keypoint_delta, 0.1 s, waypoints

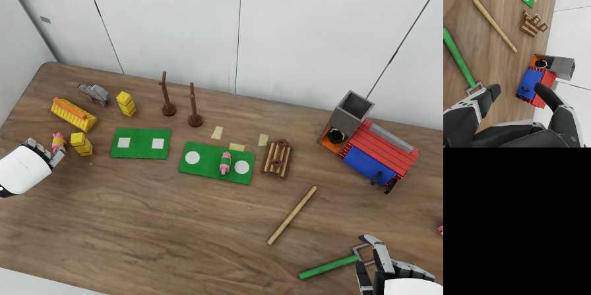R 248 592 107, -2 65 76, 0 -76 65, 43, tips -10 123 180, -7 187 174, -12 129 110, -34 125 105, -51 127 109. L -431 718 373, -9 71 70, 95 -15 28, 40, tips 54 125 171, 50 187 164, 41 132 105, 62 129 97, 78 128 96. Camera 764, 0 88 48, 100 0 0

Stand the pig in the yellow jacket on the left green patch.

R501500500499506495498495505t500500500i500500500 L502506512495503496504501499t500500500i500500500m500500500r500500500l500500500
